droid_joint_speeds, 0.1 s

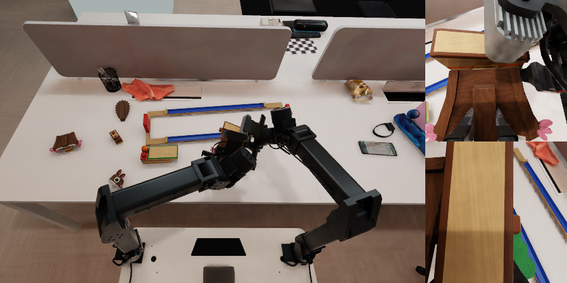R joints 18 91 78 -36 -35 -47, 366 -82 206, 33 71 -62, 94 -28 18, 31. L joints -63 96 89 -41 -42 -29, 291 -35 242, 79 -16 -59, -27 -96 -10, 22. Camera -93 41 915, 53 -2 -85, 0 -100 2

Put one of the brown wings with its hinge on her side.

[0.11, -0.25, -0.31, 0.40, 0.34, -0.16, 1.00, 0.14, 0.46, 1.03, -1.10, 0.41, -0.23, 1.00]
